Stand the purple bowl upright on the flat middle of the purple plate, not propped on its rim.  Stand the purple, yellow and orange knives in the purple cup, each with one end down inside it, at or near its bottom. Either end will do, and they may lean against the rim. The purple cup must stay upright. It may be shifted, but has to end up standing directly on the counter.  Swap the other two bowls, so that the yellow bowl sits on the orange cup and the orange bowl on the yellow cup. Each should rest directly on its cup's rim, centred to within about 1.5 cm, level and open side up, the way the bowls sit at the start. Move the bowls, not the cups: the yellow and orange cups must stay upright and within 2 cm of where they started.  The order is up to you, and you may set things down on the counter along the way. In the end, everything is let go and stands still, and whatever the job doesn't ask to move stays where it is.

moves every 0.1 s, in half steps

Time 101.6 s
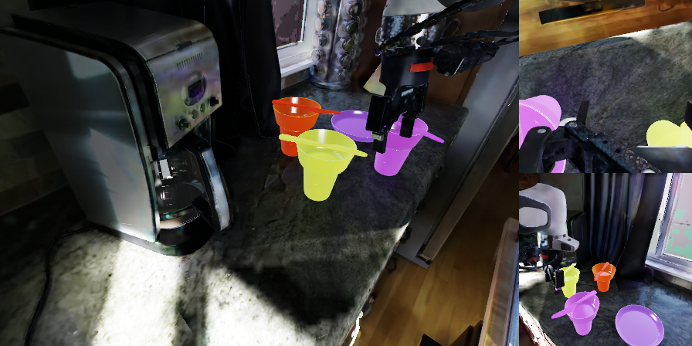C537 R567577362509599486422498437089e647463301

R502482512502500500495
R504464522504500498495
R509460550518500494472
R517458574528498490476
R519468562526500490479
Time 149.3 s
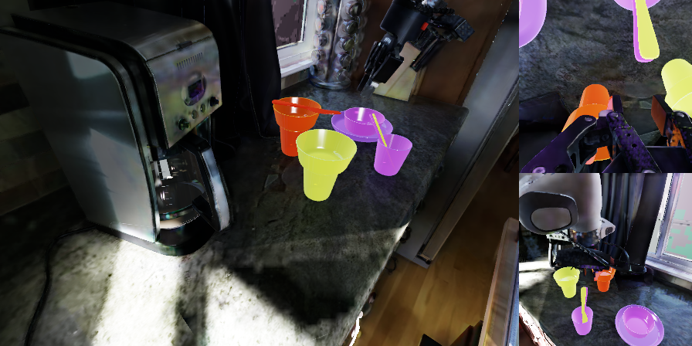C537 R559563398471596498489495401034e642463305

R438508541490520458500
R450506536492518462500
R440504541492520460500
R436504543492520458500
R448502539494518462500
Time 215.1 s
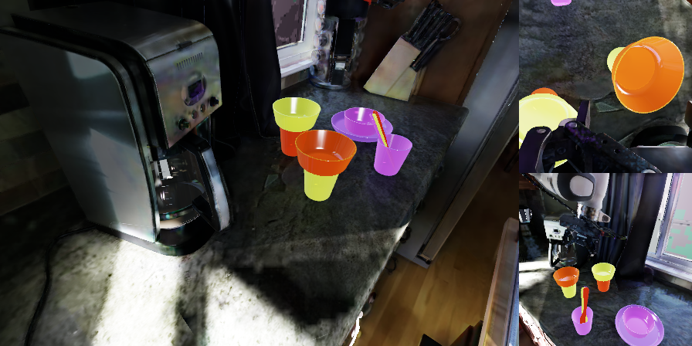C537 R541556384496596473482473406089e627465319

done
